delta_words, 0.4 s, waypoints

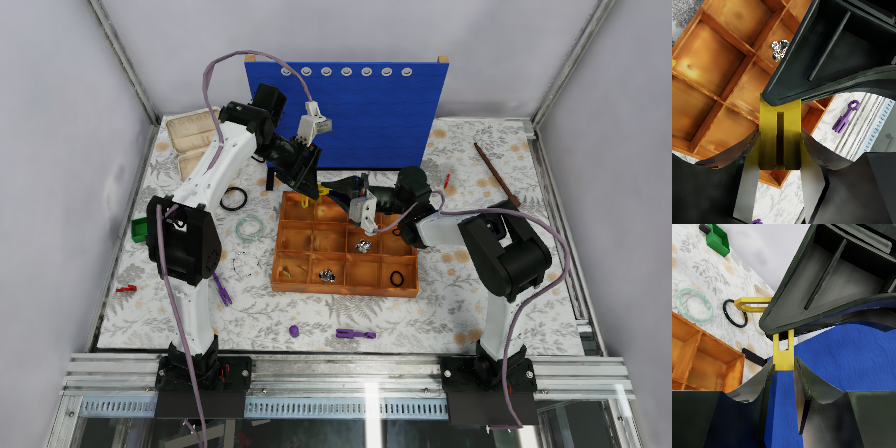R -18 788 539, -100 -3 7, 7 -81 58, 14. L -49 778 532, 71 71 0, 48 -48 -73, 30. Camera 981, 0 87 50, 100 0 0

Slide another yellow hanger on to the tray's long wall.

R right 1 down 2 tipnear 1 close 12 L open 12
